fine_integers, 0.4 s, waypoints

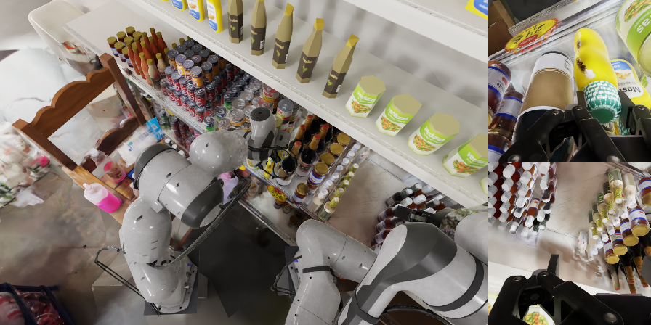R 39 -431 664, 42 -22 -88, 38 93 -5, 89. L 444 -154 262, 5 -25 -97, 93 37 -5, 39. Camera -127 13 1275, 48 -3 -88, -4 -100 1
3851,-43106,66415,4945,26195,-1901,8880,44355,-15378,26193,16506,24417,-2692,3869

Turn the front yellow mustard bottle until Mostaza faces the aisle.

3807,-43166,66438,4967,26179,-1890,8880,43591,-14351,27193,21120,21049,-3818,0
